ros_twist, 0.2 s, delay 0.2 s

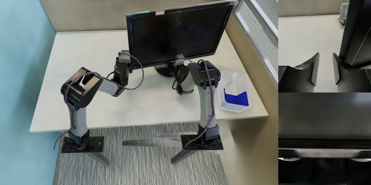R 526 -204 34, 97 22 -3, 22 -97 2, 52. L 456 91 138, 100 -6 -7, -6 -100 0, 33. Camera -193 39 870, 51 -3 -86, -2 -100 2

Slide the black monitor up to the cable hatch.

right_twist: {linear: {x: 0.000, y: 0.000, z: 0.000}, angular: {x: 0.00, y: 0.00, z: 0.02}}
right_gripper: {position: 0.012}
left_twist: {linear: {x: -0.003, y: 0.001, z: -0.006}, angular: {x: 0.01, y: 0.01, z: 0.01}}
left_gripper: {position: 0.035}
